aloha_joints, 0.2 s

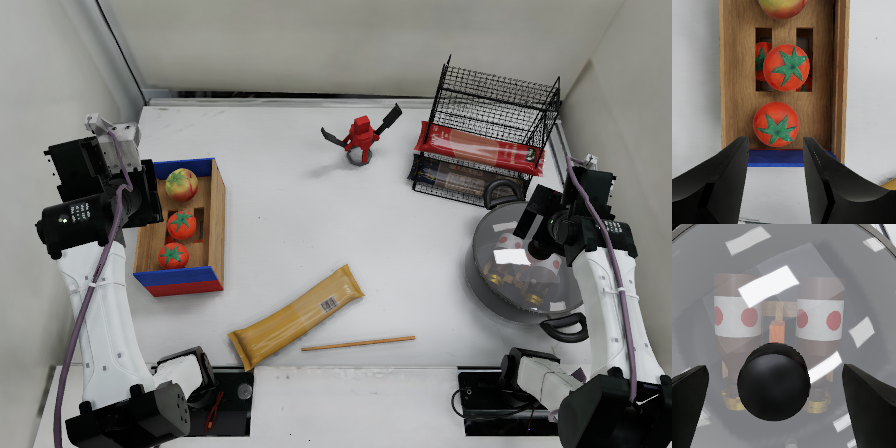R joints -10 61 55 -46 11 15, 257 -373 163, 55 -29 -78, -48 -88 -1, 87. L joints 19 63 79 -61 8 9, 260 371 274, 70 8 -71, 11 -99 0, 36. Camera -155 46 951, 49 -1 -87, 0 -100 1
[0.323, 1.094, 1.382, -1.072, 0.146, 0.156, 0.41, -0.175, 1.069, 0.953, -0.801, 0.187, 0.262, 0.99]

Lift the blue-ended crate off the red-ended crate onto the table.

[0.323, 1.094, 1.382, -1.072, 0.146, 0.156, 0.41, -0.147, 1.064, 1.105, -1.020, 0.190, 0.284, 1.00]
